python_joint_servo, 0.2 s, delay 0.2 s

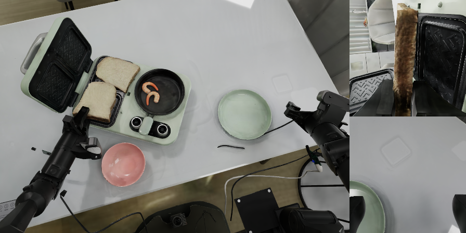R joints -16 64 -30 -27 18 46, 270 -400 135, 60 -34 -72, -58 -81 -10, 83. L joints 5 104 -39 44 -53 70, 433 217 119, 84 -46 -28, -23 17 -96, 13. Camera 149 24 762, 31 -8 -95, -26 -97 0
right.servo_j([-0.279, 1.125, -0.524, -0.475, 0.317, 0.810])
right.gripper.move(0.083)
left.servo_j([0.095, 1.824, -0.680, 0.774, -0.923, 1.228])
left.gripper.move(0.013)

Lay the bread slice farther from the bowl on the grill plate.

left.servo_j([0.089, 1.853, -0.669, 0.715, -0.924, 1.245])
left.gripper.move(0.001)
